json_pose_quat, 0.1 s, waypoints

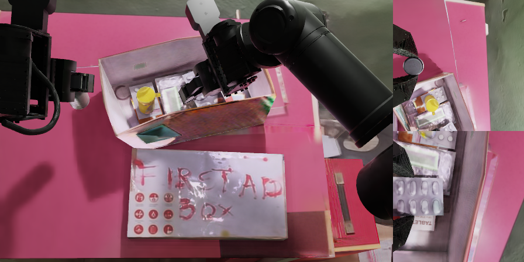R 553 -63 40, 22 10 -97, 43 -90 0, 60. L 475 172 215, 44 -2 -90, -5 -100 0, 27. Camera 150 6 859, 36 -6 -93, 1 -100 7
{"right": {"position": [0.553, -0.063, 0.040], "rotation": [0.026, -0.969, -0.217, -0.119], "gripper": 0.060}, "left": {"position": [0.475, 0.172, 0.215], "rotation": [0.007, 0.974, -0.023, 0.226], "gripper": 0.027}}

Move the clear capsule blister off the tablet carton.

{"right": {"position": [0.540, -0.020, 0.033], "rotation": [0.031, -0.959, -0.258, -0.117], "gripper": 0.055}, "left": {"position": [0.475, 0.172, 0.216], "rotation": [0.008, 0.974, -0.027, 0.226], "gripper": 0.020}}
